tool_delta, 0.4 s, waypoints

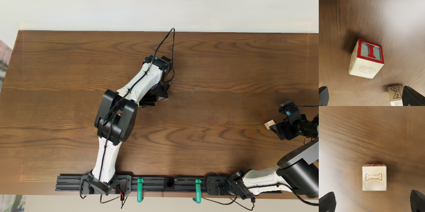R 495 823 210, -18 92 35, 90 1 43, 70. L -82 832 327, -37 93 -8, 15 -2 -99, 69. Camera 896, 0 94 33, 100 0 0

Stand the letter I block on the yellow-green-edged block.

R500500500500500500499 L489508472488524458501
